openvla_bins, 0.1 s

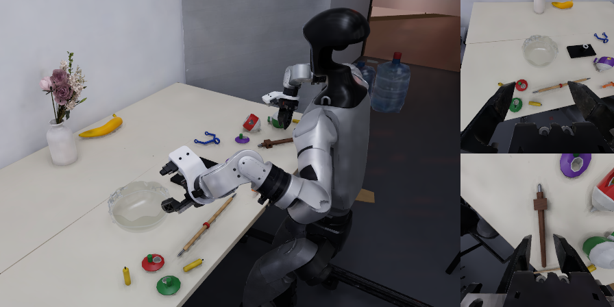R 183 -99 1390, -17 91 37, -28 -40 87, 35. L -106 87 861, -54 26 80, 68 -44 59, 86. Camera 718, 0 -85 -52

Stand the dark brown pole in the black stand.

127 129 128 130 128 125 103 128 128 128 128 128 128 255
